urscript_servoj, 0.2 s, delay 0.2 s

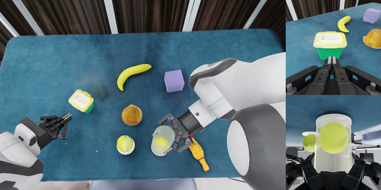R joints 15 24 -12 -140 57 99 -32, 287 -53 82, -53 77 -37, -83 -56 1, 68. L joints -22 9 54 -165 -110 116 122, 372 313 80, 73 -47 -50, -53 -84 1, 1. Camera 143 -4 857, 40 3 -92, 3 -100 -2
servoj([0.2617, 0.4108, -0.2130, -2.4505, 0.9920, 1.7216, -0.5613]) # right
rq_move(51) # right
servoj([-0.3890, 0.1601, 0.9511, -2.8882, -1.9216, 2.0332, 2.1252]) # left
rq_move(251) # left

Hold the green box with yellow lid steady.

servoj([0.2559, 0.4472, -0.2118, -2.4276, 0.9996, 1.7047, -0.5759]) # right
rq_move(168) # right
servoj([-0.3715, 0.1943, 0.9317, -2.8699, -1.9272, 2.0128, 2.1233]) # left
rq_move(255) # left
